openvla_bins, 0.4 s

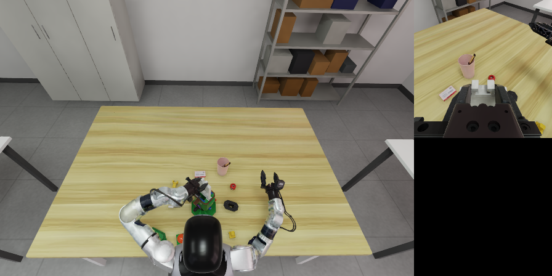R 305 175 984, -1 -81 58, -93 -20 -30, 66. L -16 196 893, 58 -15 80, 73 53 -43, 32. Camera 1116, 3 -65 -76

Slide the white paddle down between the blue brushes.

128 128 128 128 128 128 200 128 133 134 128 128 128 0
